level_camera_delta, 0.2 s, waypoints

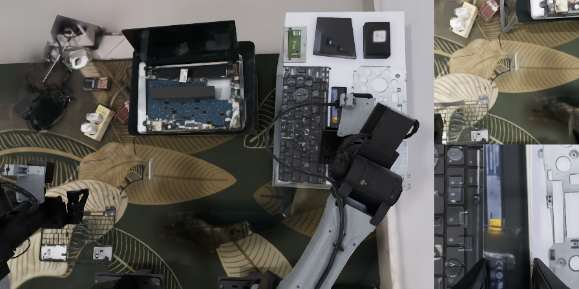R 175 673 116, 6 89 45, 100 -3 -8, 36. L -419 646 -3, 1 90 43, 100 1 -3, 98. Camera 1091, -12 98 15, 99 12 0

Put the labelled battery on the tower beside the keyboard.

R502495511505500499464 L500500500
